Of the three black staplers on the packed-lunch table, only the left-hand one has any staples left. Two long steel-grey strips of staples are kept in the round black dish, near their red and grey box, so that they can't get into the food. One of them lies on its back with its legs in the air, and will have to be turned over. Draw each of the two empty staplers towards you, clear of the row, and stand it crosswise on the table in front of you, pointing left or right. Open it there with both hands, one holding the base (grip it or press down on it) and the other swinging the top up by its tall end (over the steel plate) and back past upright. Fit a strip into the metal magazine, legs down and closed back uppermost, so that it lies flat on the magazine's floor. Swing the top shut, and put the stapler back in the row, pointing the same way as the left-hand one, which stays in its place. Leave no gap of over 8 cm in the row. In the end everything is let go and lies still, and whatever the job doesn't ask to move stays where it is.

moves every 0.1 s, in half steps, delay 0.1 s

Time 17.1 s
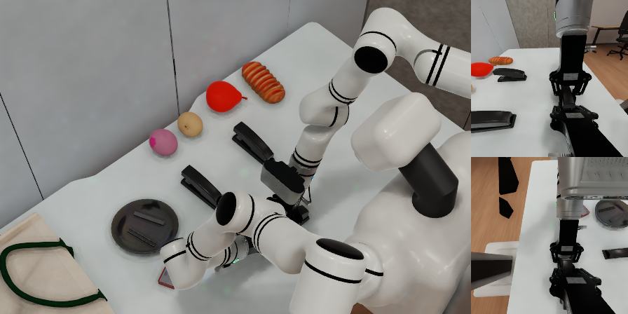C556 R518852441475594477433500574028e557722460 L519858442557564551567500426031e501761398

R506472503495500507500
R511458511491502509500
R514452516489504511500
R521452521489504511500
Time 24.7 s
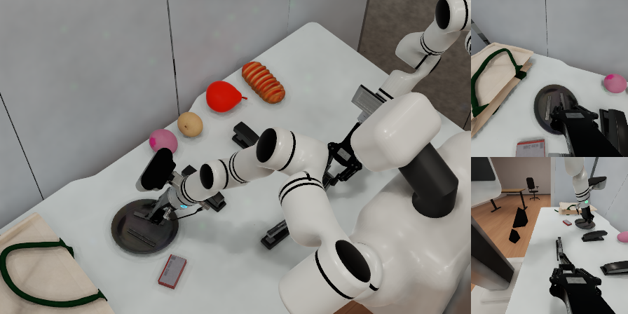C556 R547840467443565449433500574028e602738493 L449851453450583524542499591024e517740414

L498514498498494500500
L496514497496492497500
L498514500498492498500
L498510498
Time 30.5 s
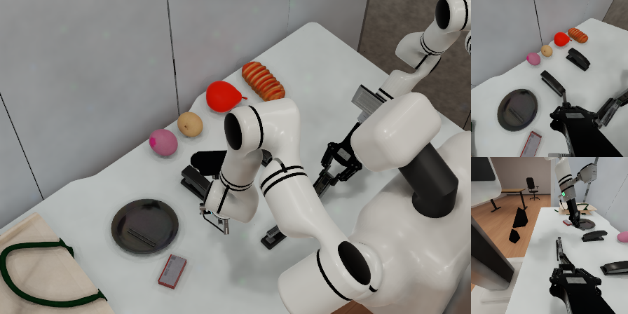C556 R547840467443565449433500574028e602738493 L489843450495588547600504503008e504718411

L547492496498536498492
L549490498498538498492
L543490496496536499492
L543492496496536501492
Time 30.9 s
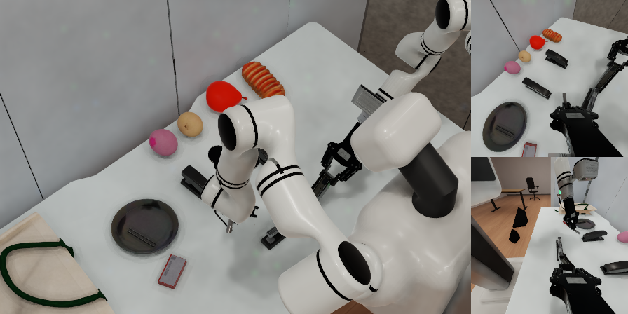C556 R547840467443565449433500574028e602738493 L501842448510589543596502472009e502715410

L544490500498536502492
L547492498498536500492
L547494498498538500492
L549504496498538500492
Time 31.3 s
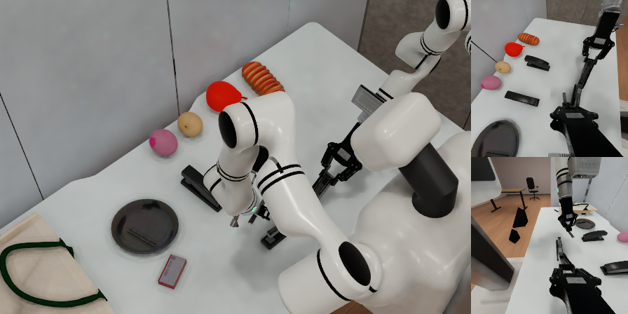C556 R547840467443565449433500574028e602738493 L510840448521590538586501448009e503714410

L549512494498534500492
L535514493498524500492
L527512495498518500492
L523514495498516502492
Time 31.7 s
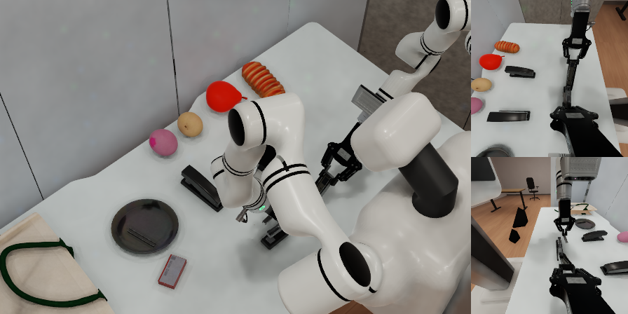C556 R547840467443565449433500575028e602738493 L519843448528590532574500433009e507716412

L521514495498514502492
L517510494498512500492
L513508496500510500492
L512508498500508500492
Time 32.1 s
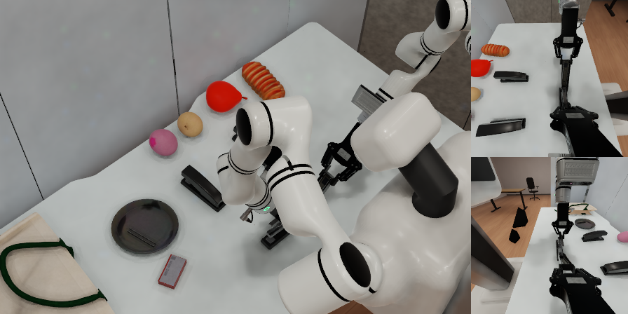C556 R547840467443565449433500575028e602738493 L522845447531591529568500427009e509719413

L510512499
L506514497
L503514496500502500492
L500508498
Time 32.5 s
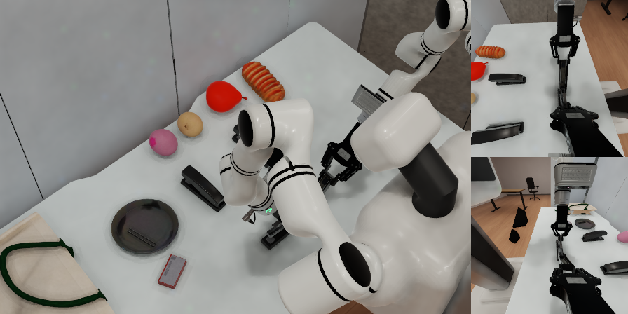C556 R547840467443565449433500575028e602738493 L524847447531591528566500425009e510720413

L500504498
hold
hold
L500504498
L498504498
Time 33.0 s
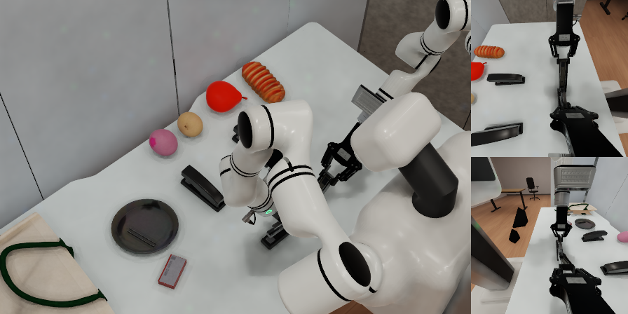C556 R547840467443565449433500575028e602738493 L524847447532591528566500425009e509721413

L496508497
L496512497498502500492
L497512496
L501508496
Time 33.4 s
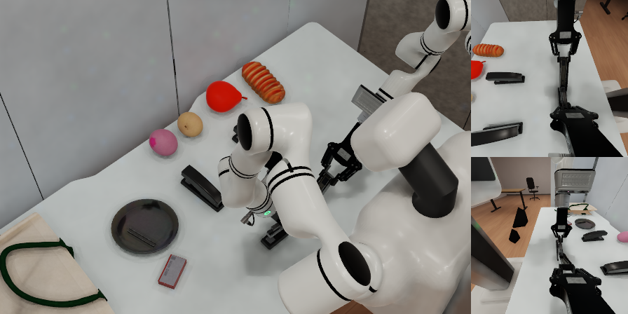C556 R547840467443565449433500575028e602738493 L523849447532591527566500425009e509723413

L500506498
L498504500
L498504498
L498506498
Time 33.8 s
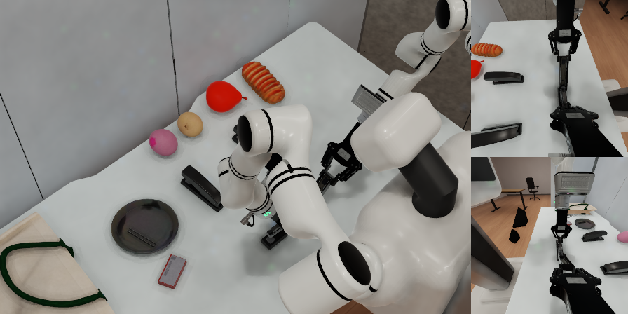C556 R547840467443565449433500575028e602738493 L523850446532591527565499424009e509724413

L500506498
L500504498
hold
L498502500
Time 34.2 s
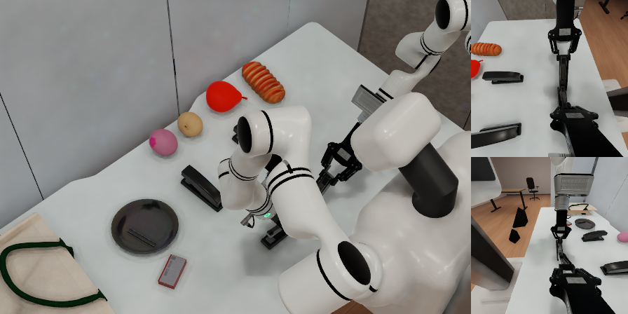C556 R547840467443565449433500575028e602738493 L523850446532591527565499424009e509724413

hold
hold
hold
hold
L500502500500500500538
